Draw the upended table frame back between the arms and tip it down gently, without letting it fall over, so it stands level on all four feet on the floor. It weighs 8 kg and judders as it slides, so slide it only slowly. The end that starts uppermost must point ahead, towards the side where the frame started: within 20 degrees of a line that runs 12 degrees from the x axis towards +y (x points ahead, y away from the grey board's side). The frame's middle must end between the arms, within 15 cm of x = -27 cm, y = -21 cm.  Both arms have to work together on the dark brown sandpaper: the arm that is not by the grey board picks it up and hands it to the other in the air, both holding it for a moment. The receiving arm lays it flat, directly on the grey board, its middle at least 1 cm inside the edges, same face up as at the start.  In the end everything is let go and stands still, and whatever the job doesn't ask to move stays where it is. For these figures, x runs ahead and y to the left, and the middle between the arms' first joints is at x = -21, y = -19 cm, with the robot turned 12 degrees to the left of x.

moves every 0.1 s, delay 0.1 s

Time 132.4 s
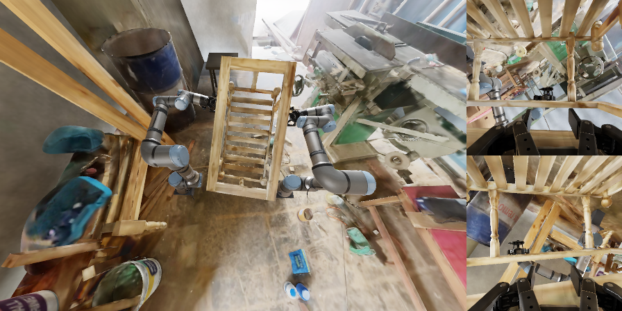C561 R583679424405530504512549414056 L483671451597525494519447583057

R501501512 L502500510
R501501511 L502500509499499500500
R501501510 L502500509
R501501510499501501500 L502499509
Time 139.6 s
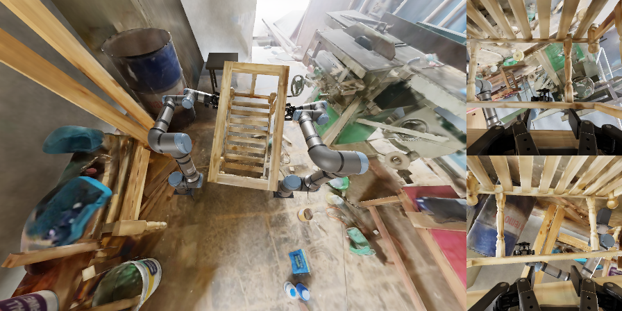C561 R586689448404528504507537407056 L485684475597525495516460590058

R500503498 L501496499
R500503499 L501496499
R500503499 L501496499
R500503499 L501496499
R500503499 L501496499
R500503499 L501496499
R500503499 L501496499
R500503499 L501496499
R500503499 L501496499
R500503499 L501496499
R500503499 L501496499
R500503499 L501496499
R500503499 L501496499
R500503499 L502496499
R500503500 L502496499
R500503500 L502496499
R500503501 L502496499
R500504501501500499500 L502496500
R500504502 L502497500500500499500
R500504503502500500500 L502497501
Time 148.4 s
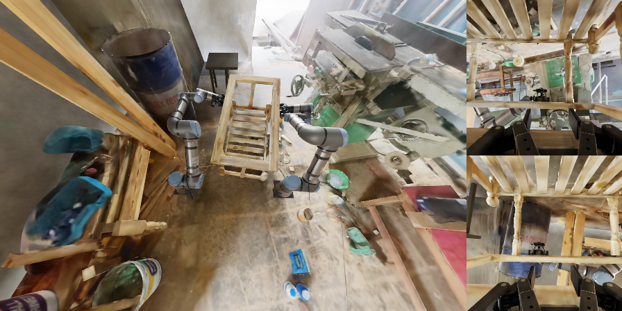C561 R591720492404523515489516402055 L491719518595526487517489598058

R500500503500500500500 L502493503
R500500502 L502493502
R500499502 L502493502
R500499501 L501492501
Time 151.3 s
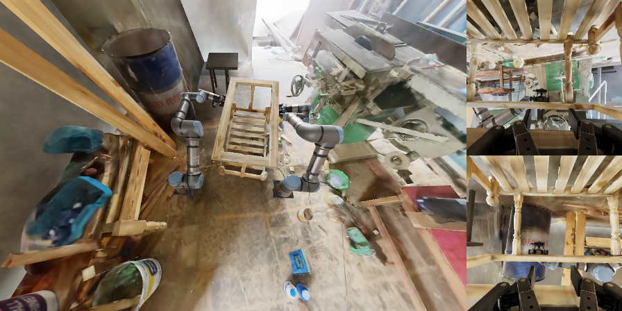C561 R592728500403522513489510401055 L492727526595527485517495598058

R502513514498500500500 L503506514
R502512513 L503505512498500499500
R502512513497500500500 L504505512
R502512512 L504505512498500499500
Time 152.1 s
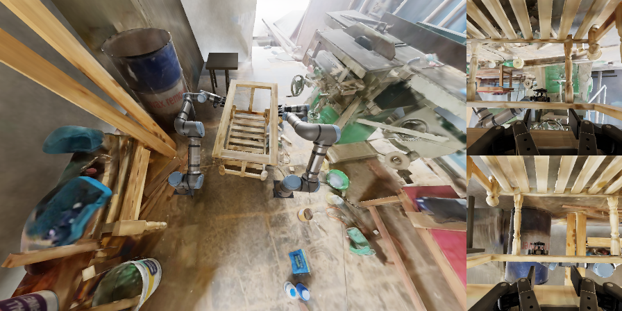C561 R593734506403523512489505401055 L493734532595526483517499598057

R501506508 L503499507
R501506507499500500500 L503499507
R501504506 L502497506500499499500
R501505506 L503497506
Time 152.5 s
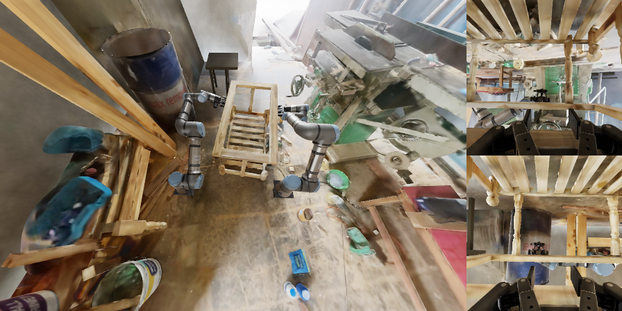C561 R594736507403523512489504401055 L493736533595527483518501598057

R501505506 L503497506
R501504506499500500500 L503497506
R501505505 L503497505500500499500
R501505504 L502497504
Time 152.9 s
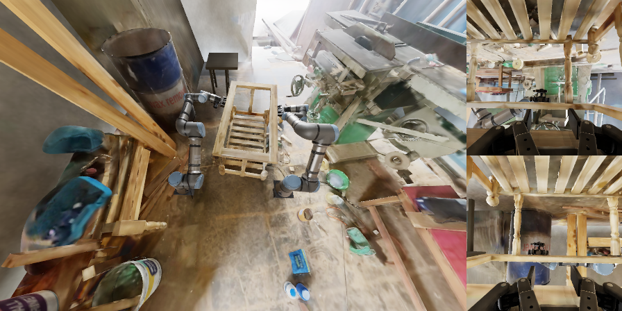C561 R594738508403523512489503401055 L494738535595527483517502599057

R501505503 L502497503
R501504503 L502496502
R501504502 L502496501
R501505502 L502497500
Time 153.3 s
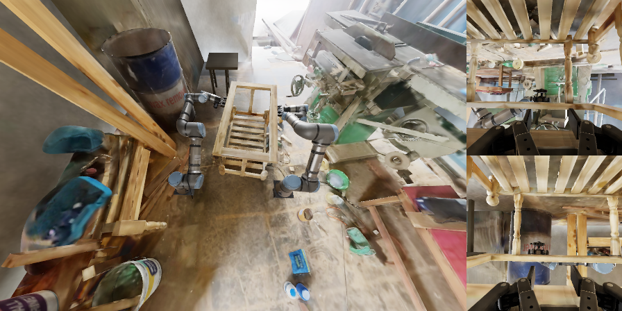C561 R594738509403523512489503401055 L494739535595526483517502598057

R501506501 L502498500
R501507501 L501499500
R501508501 L502499499
R501509500 L502499499
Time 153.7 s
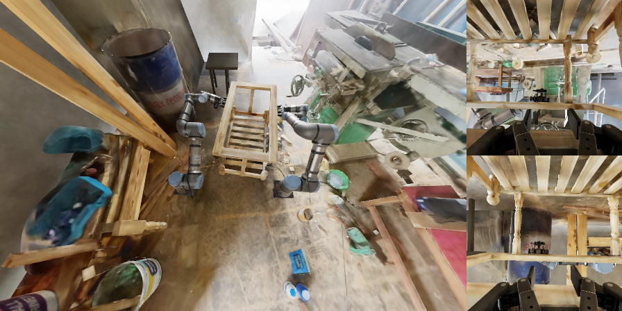C561 R594738509403522512489503401055 L494739536595526483517502598057

R500510500 L501500499
R500510500 L501501499
R500511500
R500510500 L501501499
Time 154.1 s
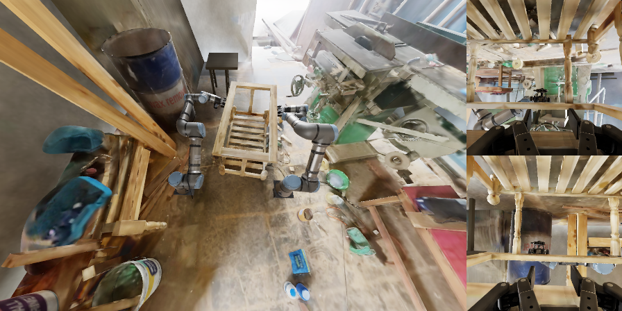C561 R594739509403522512489504401055 L494739535595526483517502598057

R500510500 L501501499
R500510500 L501501500
R500511500 L501501500
R500510500
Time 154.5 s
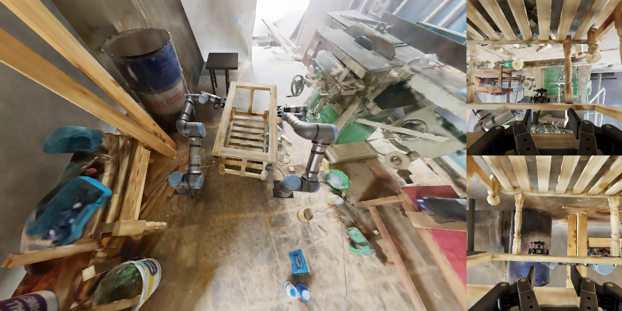C561 R594740509403522512489504401055 L494740535595526483517501598057

R500510500 L501501500
R500509500
R500509500
R500508500
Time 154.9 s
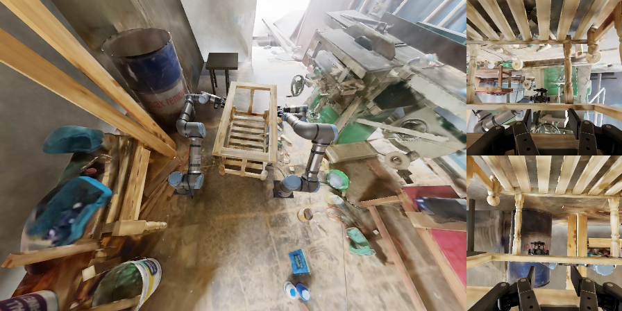C561 R594740509403522512489504401055 L494740535595526483517501598057

R500508500
R500507500
R500507500
R500507500
R500506499
R500506499
R500505499
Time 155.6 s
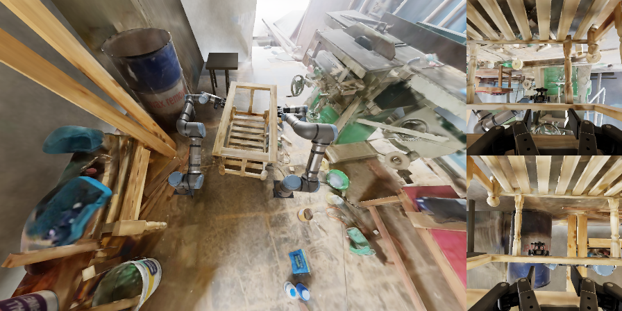C561 R594741509403522512489503401055 L494740535595526483517501598057

R500504500
R500503500
R500502500
hold
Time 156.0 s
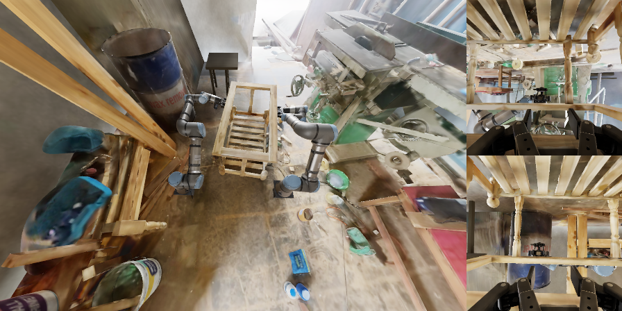C561 R594742509403523512489503401055 L494740535595526483517501598057

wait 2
R503501495 L497500499
R506501490 L494501499
R509500485 L492501498
R511498482 L489501499
R512498480 L488501499
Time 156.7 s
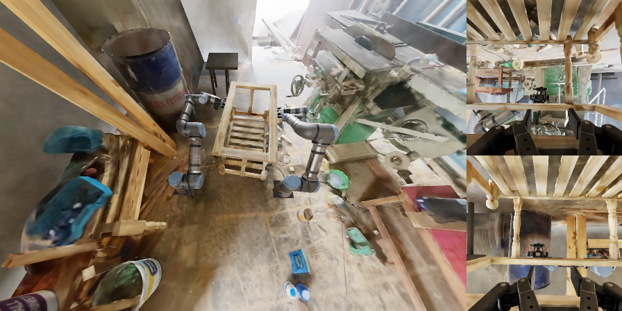C561 R595743507403523512489502401055 L493741535595526483517501598057

R513498479 L488501499
R513498479 L488501499
R513497479 L488501498
R511500479500500499500 L487501498
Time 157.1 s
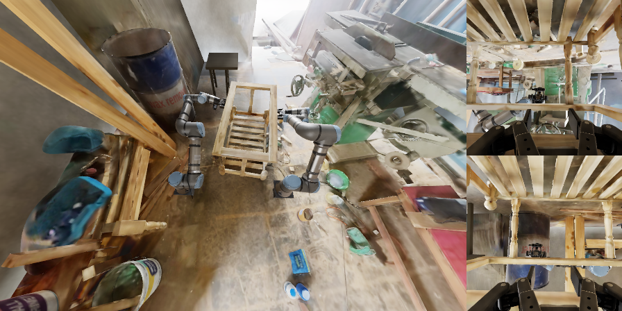C561 R598743503403523512489502401055 L491741535595526483517501598057

R510502478500500497500 L485501498
R509505478500500496500 L484501498
R509507478500499495500 L483502498
R508507478500499494500 L482502498
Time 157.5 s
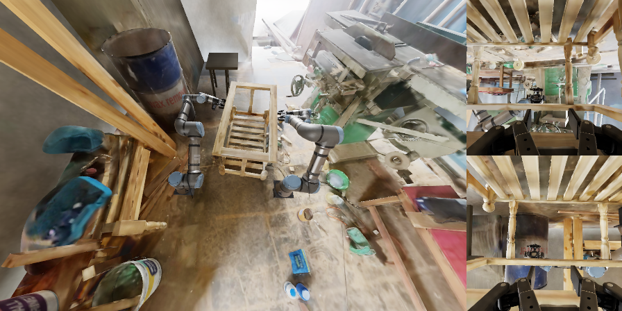C561 R601744497404525511489502401055 L488742534595526483517501598057

R508508478500499494500 L482502498
R507506481500499495500 L484501498
R506509483500499493532 L484503496500500501530
R505511485499498492532 L483505494500500501530
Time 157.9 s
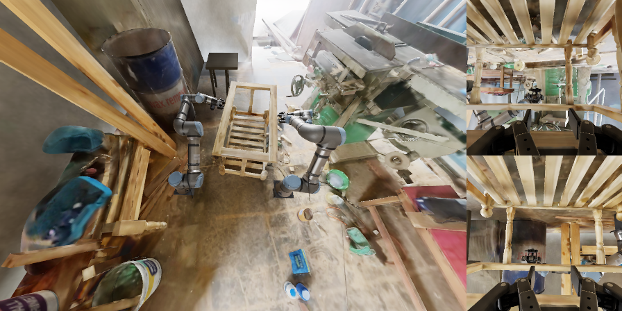C561 R602746493405529511490502401055 L484742534595526483517501598057

R505514486499498490532 L482507491499500502530
R505516486499498489532 L481509490499500502530
R504517486499498488520 L480510489499500503515
R503513489499498490505 L484508492
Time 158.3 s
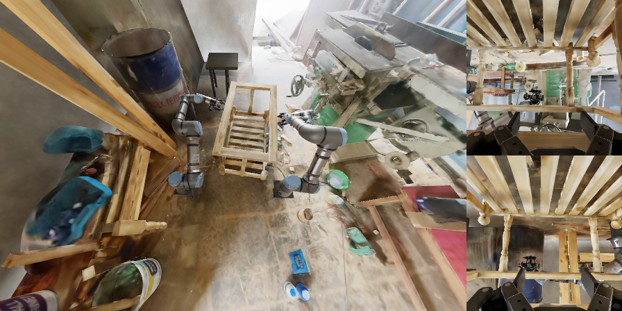C561 R604750489407537509491502400085 L480744532595527483517502598087

R504512490499498490500 L485510492
R505512491500498490500 L486512492499500503500
R506513490500498489500 L486514491499499504500
R506513490500498488500 L486516491499499505500
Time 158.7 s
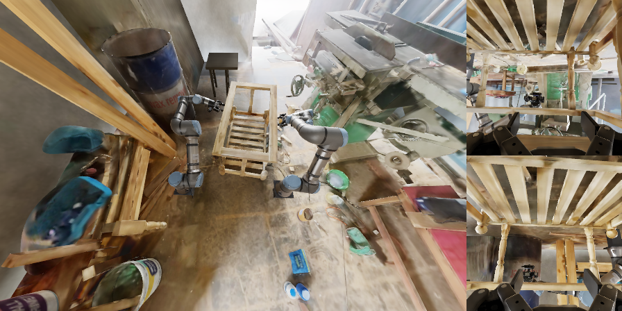C561 R605753486411545507493502400087 L477747530594529482517504598088

R507514489499498488500 L486517490498499505500
R506511491499498490500 L487514492499500505500
R507510491499499490500 L488515492498500505500
R508510491499499490500 L488516492498500505500
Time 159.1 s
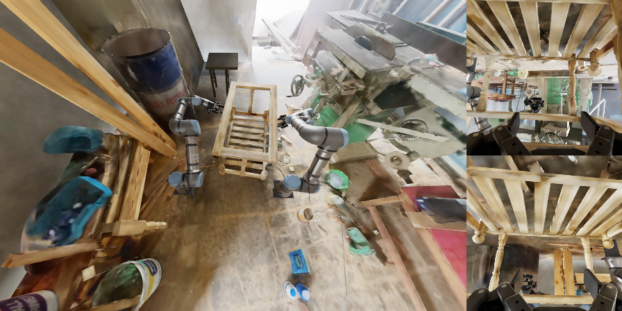C561 R606757484415553505495501400087 L474751528593532482517505598088

R508510491500499489500 L488517491498499506500
R509510491500498488500 L487518491498499506500
R510511491500498488500 L487519491498499506500
R509509493500498489500 L488516492499499505500
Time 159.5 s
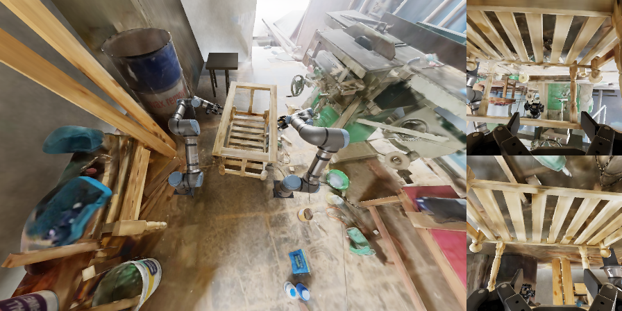C561 R608760481420561503496501400087 L471755526591536482516508598088

R509508493500499489500 L489516492499499505500
R510507493500499489500 L489516491499499505500
R511506492500499489500 L488517491498498506500
R512506492500499488500 L488518490498498506500
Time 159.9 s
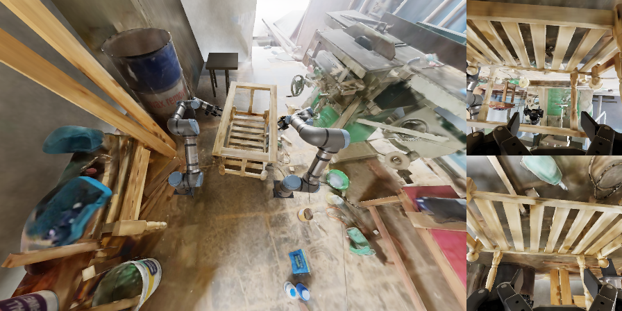C561 R611762480427568502498501400087 L468759524590540482515510598088

R513506492500499488500 L487519490498498507500
R511505493500499490500 L489516492498498506500
R512504494500499490500 L489516491499498506500
R513503494500500489500 L489516490499498506500
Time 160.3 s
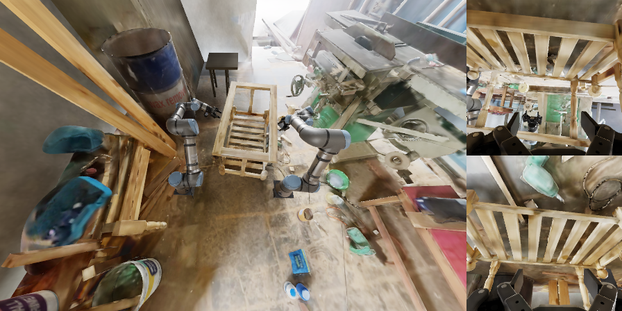C561 R613764478433575501499501400087 L466764521588544483513512598088

R514502494500500489500 L489517489498498506500
R515502493500500488500 L489517489498498507500
R515501493500500488500 L489518488498497507500
R513501494500500489500 L490515490498498506500
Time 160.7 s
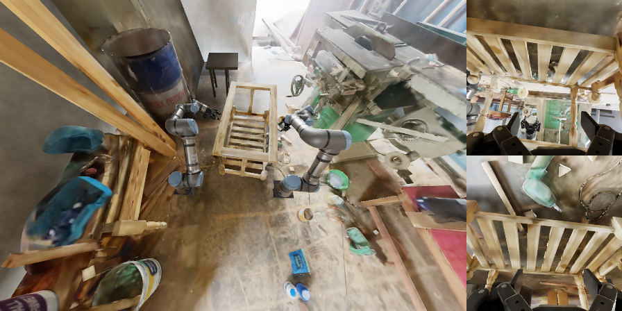C561 R616765476439580501499500400087 L464767519586548483511514598088

R513499494501500489500 L490515489499497506500
R514497494501500489500 L490514488499497506500
R515495494501500489500 L490515486499497506500
R516494494501500488500 L490515485498496507500
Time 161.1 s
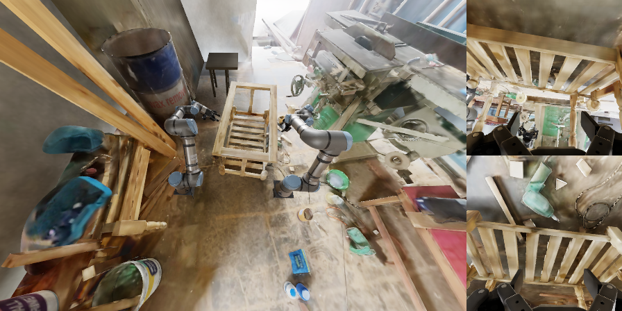C561 R620766475447585500499500400087 L462771516584552484508516598088

R516494493501500488500 L490516484498496507500
R514494494501500490500 L491513487498497506500
R513491493501500490500 L492512486499497506500
R512487492501501490500 L493511486499497506500
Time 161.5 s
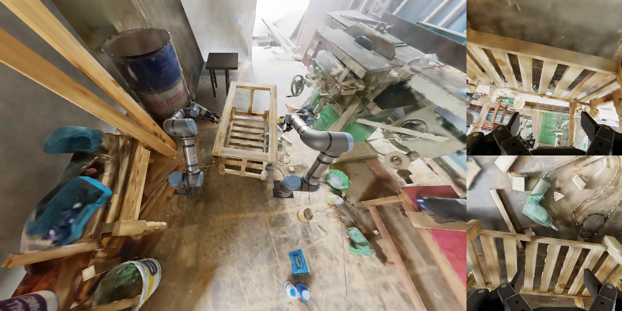C561 R624765473457590501500501400087 L459776512581557486504518598088

R512484492501501490500 L493511485499496506500
R512482491502501490500 L493511484499496506500
R513481491502501490500 L494511483499496506500
R513480490502501490500 L494511482499496506500
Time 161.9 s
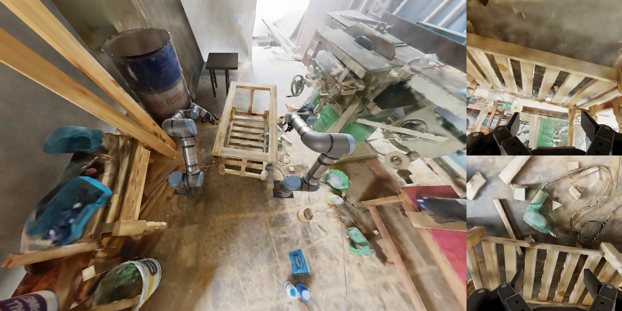C561 R627762471464593502499502400087 L458778509579561488501519598088

R510484492502501492500 L495509486499497505500
R506483492501501494500 L496508487499497504500
R503482492501501496500 L496507488499497504500
R500480491501501497500 L497507487499497504500
